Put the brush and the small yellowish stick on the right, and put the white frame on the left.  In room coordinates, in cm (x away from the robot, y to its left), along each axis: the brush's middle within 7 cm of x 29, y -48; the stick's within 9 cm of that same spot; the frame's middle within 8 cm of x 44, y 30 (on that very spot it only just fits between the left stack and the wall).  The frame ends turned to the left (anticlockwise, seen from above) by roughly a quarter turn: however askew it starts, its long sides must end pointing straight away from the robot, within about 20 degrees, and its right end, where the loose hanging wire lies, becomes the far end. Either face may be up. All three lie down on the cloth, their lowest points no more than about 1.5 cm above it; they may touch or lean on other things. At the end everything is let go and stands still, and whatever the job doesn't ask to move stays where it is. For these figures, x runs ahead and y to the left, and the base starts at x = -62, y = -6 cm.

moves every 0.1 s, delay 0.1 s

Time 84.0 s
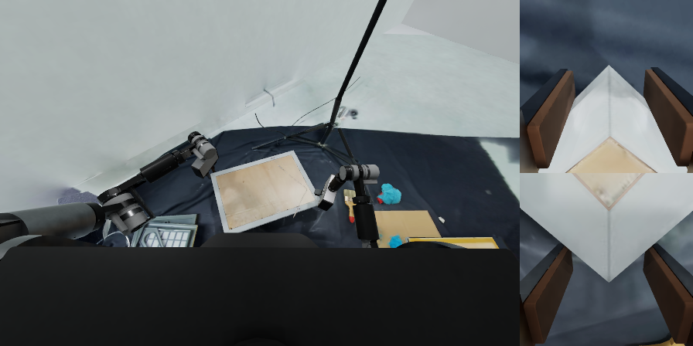C560 R575714332500600500545500590038e592660252 L433714372500600500544500590037e382636305 E500560

B503498523
B502499522
B502499522
B502499522
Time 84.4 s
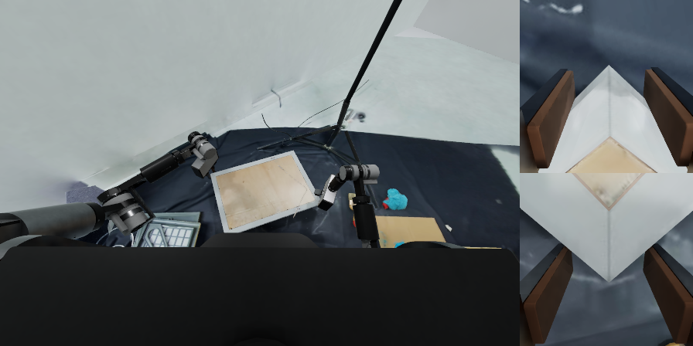C560 R575714332500600500545500590038e592660252 L433714372500600500544500590037e382636305 E500560

B502498522
B502498522
B502498522
B503498522
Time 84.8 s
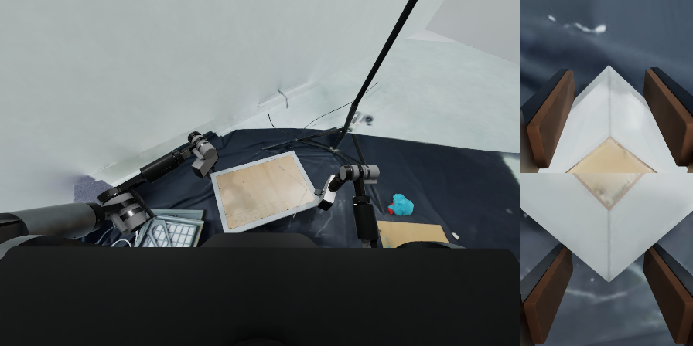C560 R575714332500600500545500590038e592660252 L433714372500600500544500590037e382636305 E500560

B503499522
B503499522
B502499522
B502498522
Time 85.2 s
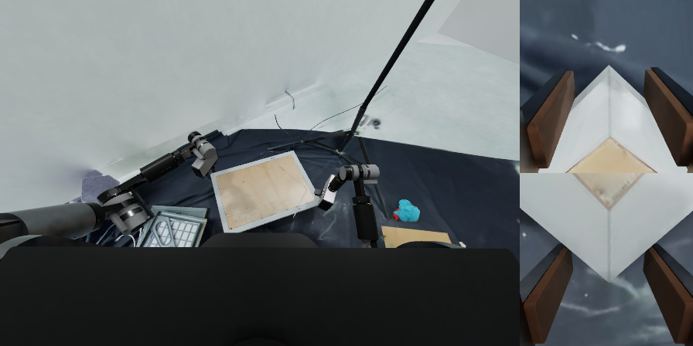C560 R575714332500600500545500590038e592660252 L433714372500600500544500590037e382636305 E500560

B502498523
B502498522
B502498522
B502499522
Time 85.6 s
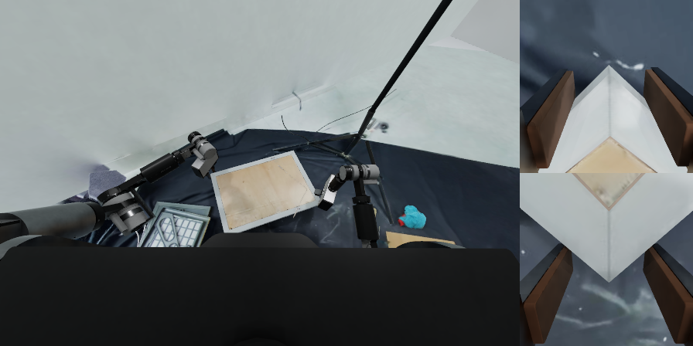C560 R575714332500600500545500590038e592660252 L433714372500600500544500590037e382636305 E500560

B502499522
B504498522
B506497522
B507496522
